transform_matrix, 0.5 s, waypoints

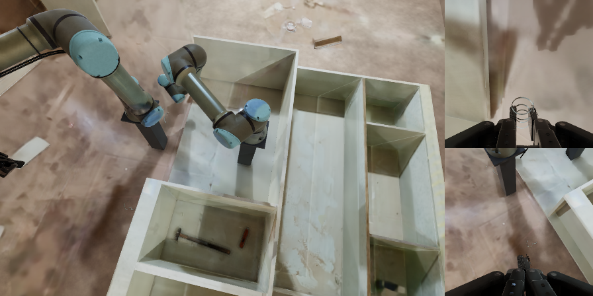R 465 -477 790, -23 13 -97, 50 87 0, 0. L -441 -248 107, -52 11 -85, 10 -98 -19, 17. Camera 574 270 1586, -37 -8 -93, -21 98 0
right matrix: -0.837 0.496 -0.229 0.465 0.480 0.868 0.128 -0.477 0.262 -0.003 -0.965 0.790; gripper: 0.000
left matrix: 0.847 0.098 -0.522 -0.441 0.181 -0.977 0.111 -0.248 -0.499 -0.188 -0.846 0.107; gripper: 0.017

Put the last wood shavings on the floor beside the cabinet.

right matrix: -0.837 0.496 -0.229 0.465 0.480 0.868 0.127 -0.477 0.262 -0.004 -0.965 0.790
left matrix: 0.810 0.170 -0.562 -0.409 0.138 -0.985 -0.100 -0.324 -0.571 0.003 -0.821 0.017; gripper: 0.000
